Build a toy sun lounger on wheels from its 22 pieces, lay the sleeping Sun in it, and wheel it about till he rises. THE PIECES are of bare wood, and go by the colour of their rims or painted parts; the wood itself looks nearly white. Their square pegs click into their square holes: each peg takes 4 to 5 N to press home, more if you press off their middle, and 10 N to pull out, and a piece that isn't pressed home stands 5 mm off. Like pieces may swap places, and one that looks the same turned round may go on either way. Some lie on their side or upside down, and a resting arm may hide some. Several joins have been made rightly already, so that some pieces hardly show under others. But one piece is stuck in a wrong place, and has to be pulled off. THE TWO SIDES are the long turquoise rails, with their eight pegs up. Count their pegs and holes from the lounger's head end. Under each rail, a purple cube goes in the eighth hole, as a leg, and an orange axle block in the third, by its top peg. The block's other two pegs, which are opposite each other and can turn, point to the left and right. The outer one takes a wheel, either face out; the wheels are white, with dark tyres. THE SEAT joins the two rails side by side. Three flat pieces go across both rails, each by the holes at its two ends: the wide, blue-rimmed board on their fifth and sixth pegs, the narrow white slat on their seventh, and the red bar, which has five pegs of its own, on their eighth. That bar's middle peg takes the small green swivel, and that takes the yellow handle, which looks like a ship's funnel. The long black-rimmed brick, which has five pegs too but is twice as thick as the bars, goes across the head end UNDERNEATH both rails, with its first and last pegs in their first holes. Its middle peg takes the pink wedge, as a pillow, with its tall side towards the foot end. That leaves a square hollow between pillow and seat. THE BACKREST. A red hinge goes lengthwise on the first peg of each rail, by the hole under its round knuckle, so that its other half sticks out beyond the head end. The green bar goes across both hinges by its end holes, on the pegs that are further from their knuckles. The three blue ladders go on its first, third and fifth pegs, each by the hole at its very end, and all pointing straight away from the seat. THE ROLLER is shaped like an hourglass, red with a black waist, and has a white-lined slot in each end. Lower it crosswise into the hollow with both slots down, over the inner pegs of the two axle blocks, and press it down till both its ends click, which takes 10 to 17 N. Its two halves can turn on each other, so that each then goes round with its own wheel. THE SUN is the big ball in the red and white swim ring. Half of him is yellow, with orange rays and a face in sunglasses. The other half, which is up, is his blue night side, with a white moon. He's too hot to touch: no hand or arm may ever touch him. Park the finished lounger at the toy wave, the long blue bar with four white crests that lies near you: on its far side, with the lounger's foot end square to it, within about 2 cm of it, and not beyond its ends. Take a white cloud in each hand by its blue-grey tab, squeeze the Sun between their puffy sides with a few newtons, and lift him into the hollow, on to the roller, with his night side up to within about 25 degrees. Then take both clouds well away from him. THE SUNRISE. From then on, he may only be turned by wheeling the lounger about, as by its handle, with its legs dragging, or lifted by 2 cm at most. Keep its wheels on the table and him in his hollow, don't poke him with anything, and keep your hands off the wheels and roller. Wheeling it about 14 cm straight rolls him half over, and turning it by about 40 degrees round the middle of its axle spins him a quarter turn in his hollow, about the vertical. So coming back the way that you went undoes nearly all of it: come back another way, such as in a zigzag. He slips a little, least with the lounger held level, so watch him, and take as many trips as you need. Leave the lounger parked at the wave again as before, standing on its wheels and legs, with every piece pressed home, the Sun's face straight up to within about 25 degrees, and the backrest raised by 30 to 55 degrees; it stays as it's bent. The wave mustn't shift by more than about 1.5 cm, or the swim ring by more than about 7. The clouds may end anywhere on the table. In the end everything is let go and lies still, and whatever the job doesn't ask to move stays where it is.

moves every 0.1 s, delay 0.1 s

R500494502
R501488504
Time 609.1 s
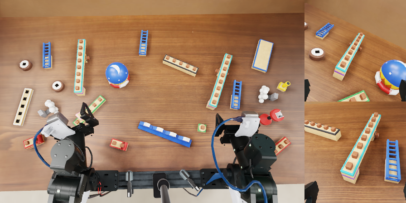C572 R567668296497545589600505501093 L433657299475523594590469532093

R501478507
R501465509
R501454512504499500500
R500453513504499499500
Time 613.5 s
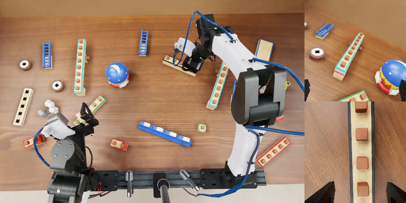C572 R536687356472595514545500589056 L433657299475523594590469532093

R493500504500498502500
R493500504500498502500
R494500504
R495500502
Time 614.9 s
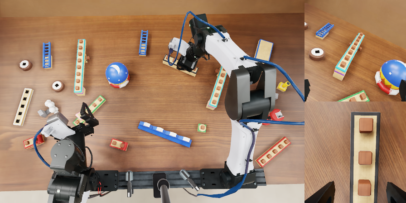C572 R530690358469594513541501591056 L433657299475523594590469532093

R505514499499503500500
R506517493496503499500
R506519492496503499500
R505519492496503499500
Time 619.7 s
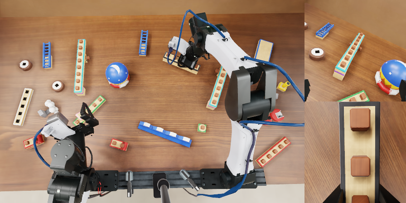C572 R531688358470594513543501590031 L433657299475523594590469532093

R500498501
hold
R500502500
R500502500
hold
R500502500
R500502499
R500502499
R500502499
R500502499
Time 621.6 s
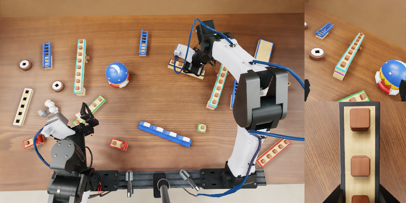C572 R536690352471595513537499593031 L433657299475523594590469532093

R502515491497499501490
R502513491497499501490
R501514491496500501490
R501516491496500501490
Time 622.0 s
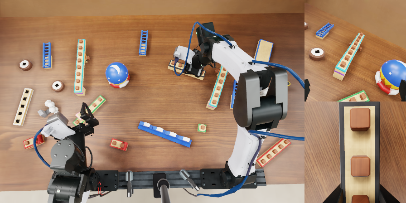C572 R537692352470595514536498593031 L433657299475523594590469532093

R501516491496500501490
R502517490495500501490
R502516489495500501490
R502516489495500501490
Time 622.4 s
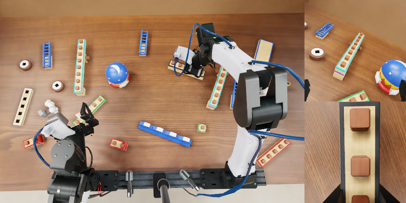C572 R537693352470594515536497593031 L433657299475523594590469532093

R502516489495500501490
R502514490495500501490
R501514490495500501490
R501513490495500501490
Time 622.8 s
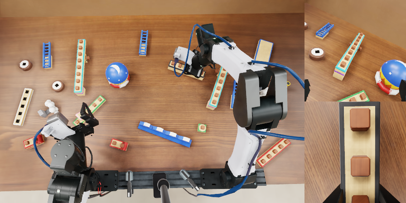C572 R537693352470594514536497593031 L433657299475523594590469532093

R502512492496500500490
R501510494497500500490
R501508496
R500507498
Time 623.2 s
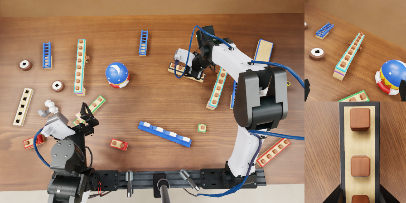C572 R537695350470594512536500593031 L433657299475523594590469532093

R500505499
R500503499
hold
hold
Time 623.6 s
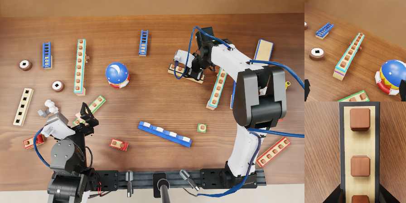C572 R537696349470595511536501593031 L433657299475523594590469532093

R500500500500499500525
R500500500500499500525
R500500500500500500521
hold
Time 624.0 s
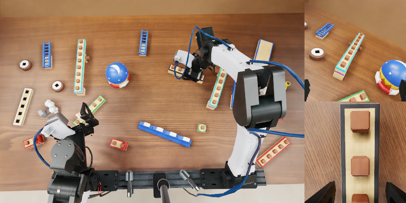C572 R537696349469595511536501593055 L433657299475523594590469532093

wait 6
R502494501
R503488501
R504478501
R504468503503500500500
R504457508505501500500
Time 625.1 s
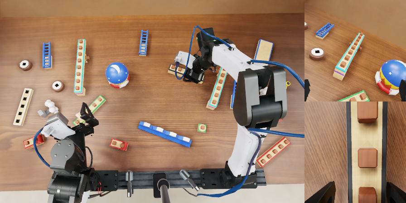C572 R538697347470595507536505593055 L433657299475523594590469532093

R505448510506502501500
R508447515507506500500
R510452516507511500500
R513462515504516499500
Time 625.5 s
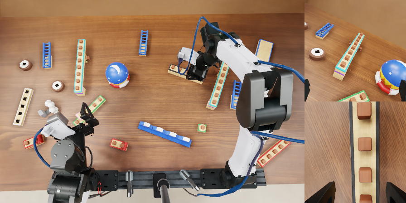C572 R540689347471595505539507592055 L433657299475523594590469532093

R516467512502520497500
R519469513502523497500
R520470513502525496500
R521469513502527496500
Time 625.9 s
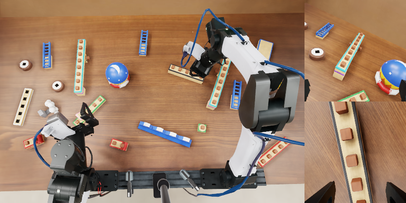C572 R545685348474596507555509583055 L433657299475523594590469532093

R522468514503527496500
R522469513503528496500
R523470512503528496500
R523470512504528496500
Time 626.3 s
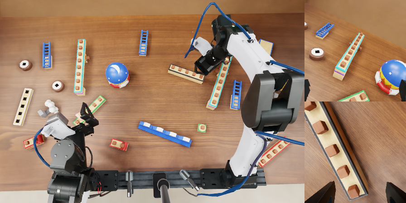C572 R551684349479597508574511566055 L433657299475523594590469532093

R523471512504528496500
R523471511504528496500
R523472511504528495500
R524473510505529495500
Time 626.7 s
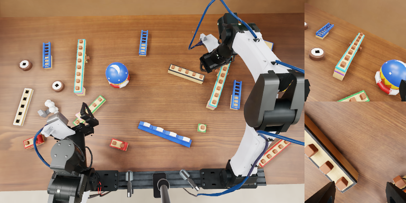C572 R557683350485598509589510545055 L433657299475523594590469532093

R524474510505529495500
R525476508505529496500
R525477508505529495500
R525478507505528495500
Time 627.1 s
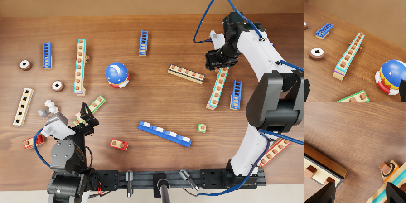C572 R563682350490599510598507519055 L433657299475523594590469532093

R524479507505528495500
R525480507506528495500
R524482506506527495500
R519482506506521496500
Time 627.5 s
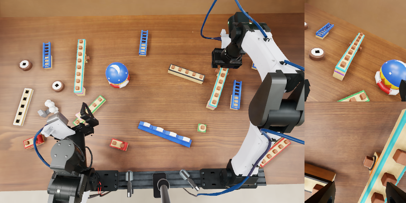C572 R569682351496599511600505494055 L433657299475523594590469532093

R516484504505518496500
R514485504505515496500
R514486503505515496500
R514487503505513496500
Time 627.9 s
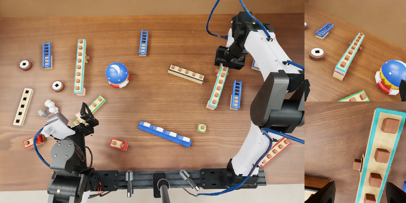C572 R573682351499599512597503477055 L433657299475523594590469532093

R514489501504512496500
R513490500504512496500
R512490500504510496500
R509488500504507496500
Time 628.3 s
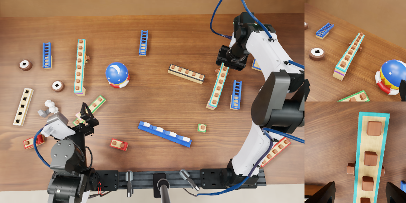C572 R575683352502599513595503468055 L433657299475523594590469532092

R507486501504505496500
R506485502504504496500
R506485502504503496500
R506485502504502496500
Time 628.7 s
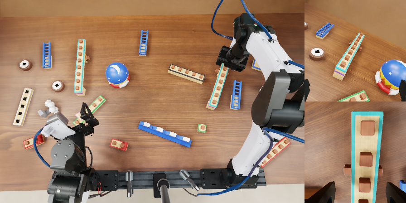C572 R576684351503599513593502464055 L433657299475523594590469532092

R504486502503502497500
R503490501502501498500
R501495501
hold
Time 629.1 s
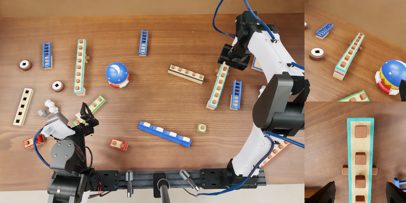C572 R577681352506599515593500463055 L433657299475523594590469532092

hold
hold
hold
R499498501
R499498502
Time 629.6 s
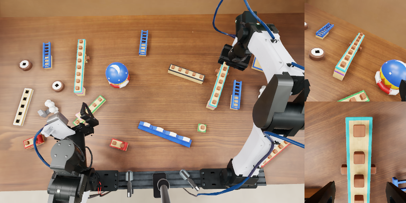C572 R577681352506599515593500462055 L433657299475523594590469532092

R499498502
R499498502
R499499502
R499499502
hold
R501510501
R502519501498499500500
R502522499
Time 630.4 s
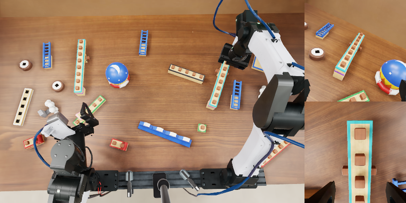C572 R577680353506598517593500462055 L433657299475523594590469532092

R502528496496499500500
R502533495495500500500
R501537491493500500500
R502539489492500500500
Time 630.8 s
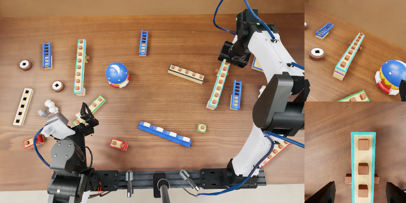C572 R578680356507598521593502462055 L433657299475523594590469532092

R502538490492500500500
R502536490493500500500
R502534490493500500500
R502530491494500500500
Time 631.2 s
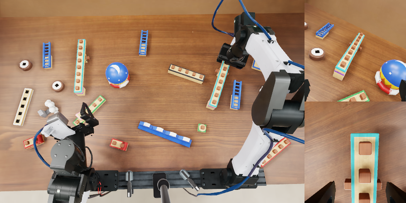C572 R578684356507598521593502462055 L433657299475523594590469532092

R502526493495500500500
R502525492494500500500
R502526490494500500500
R502526490493500500500
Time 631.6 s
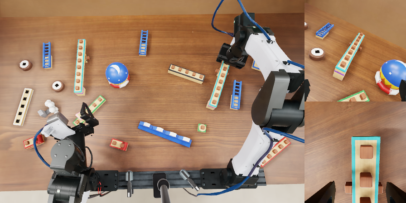C572 R578685357507597522593502462055 L433657299475523594590469532092

R501526489493500500500
R501526489493500500500
R501525489493500500500
R501522490494500500500
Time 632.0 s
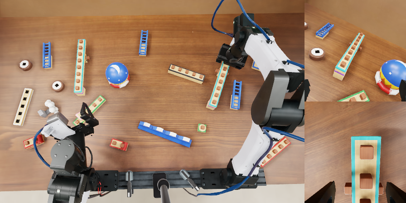C572 R578686356507598520593501462055 L433657299475523594590469532092

R502514494496500500500
R502504498
hold
hold
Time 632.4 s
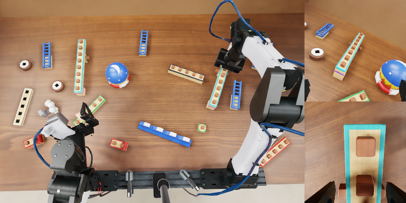C572 R578691354506599515593500462055 L433657299475523594590469532092

hold
R501499500501500500460
R500499500501499500460
R500499499500499500467
R499499499500499500470
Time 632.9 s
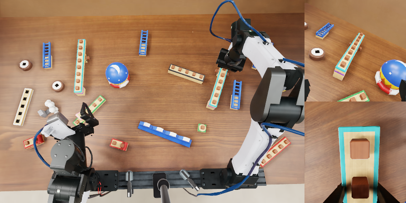C572 R578691354507598516592500462031 L433657299475523594590469532092

R499499499500499500470
R499499500500499500470
R500494499
R500490499
R500481499
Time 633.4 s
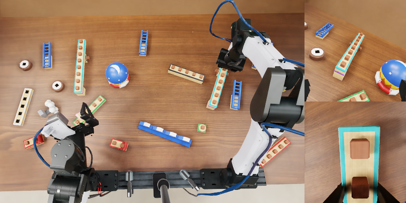C572 R578691354507599516593500462031 L433657299475523594590469532092

R500473501
R500466503
R501460511506501500490
R501462515508501500490
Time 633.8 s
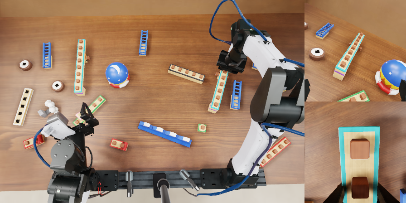C572 R578690351506599509593498463031 L433657299475523594590469532092

R501467515509501500490
R501471513508501500490
R501473512507501500490
R501474512507501500490
